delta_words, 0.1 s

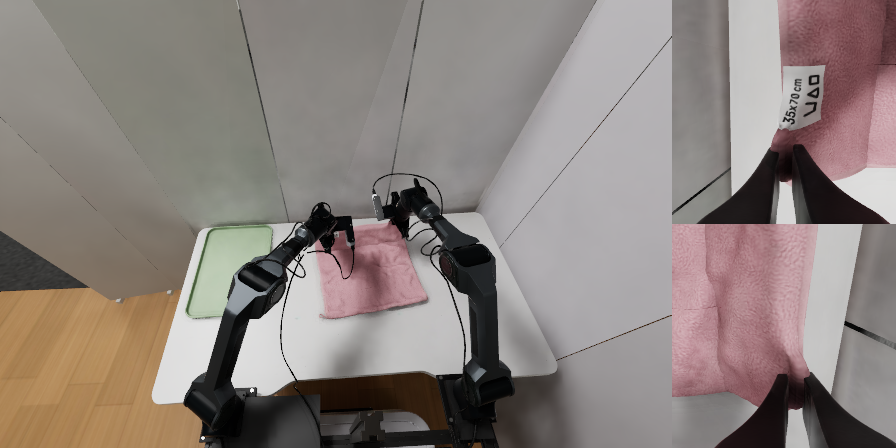R 200 793 636, -7 93 35, -17 -36 92, 9. L -47 791 592, -3 87 49, 15 49 -86, 8. Camera 911, -1 79 62, 100 1 0

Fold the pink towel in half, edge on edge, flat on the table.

R right 8 up 43 near 37 tipaway 2 close 9 L right 6 up 41 near 40 tipaway 2 close 8
